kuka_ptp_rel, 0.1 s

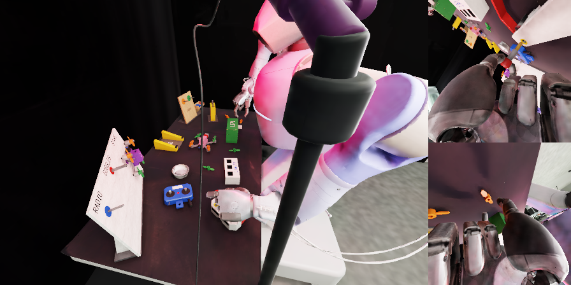R joints 148 -64 -122 105 -85 -46 26, 222 -361 43, -9 33 -94, -97 -25 1, 41, tips -54 -64 200, -51 -114 201, -28 -74 101, -8 -76 93, 11 -84 84. L joints 59 -97 -24 106 -49 -45 34, 288 383 91, 44 -64 -64, 83 56 1, 20, tips -46 81 193, -45 110 193, -28 79 96, -7 80 91, 13 87 82. Camera 236 816 597, 12 -82 -55, -99 -15 0

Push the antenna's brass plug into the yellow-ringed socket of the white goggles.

R: GRIP(39.7)
L: PTP_REL {A1 0.09, A2 0.20, A3 0.25, A4 -0.46, A5 -0.19, A6 0.61, A7 0.09}
L: GRIP(12.4)
